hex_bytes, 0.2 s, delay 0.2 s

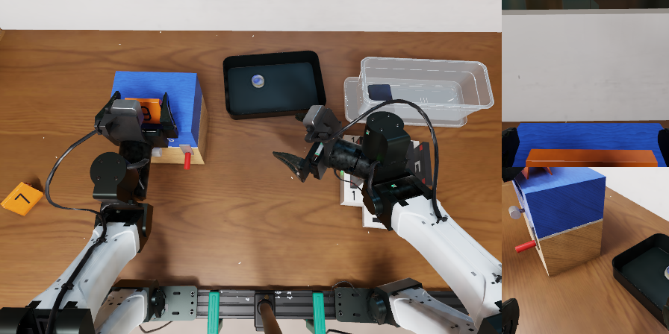R 78 581 261, -82 31 48, 50 0 86, 91. L -209 535 321, 3 -6 100, 100 0 -3, 90. Camera 786, 0 95 32, 100 0 0

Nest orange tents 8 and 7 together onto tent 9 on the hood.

80080080080080080000C87F73C6FE8A07A97BA00F
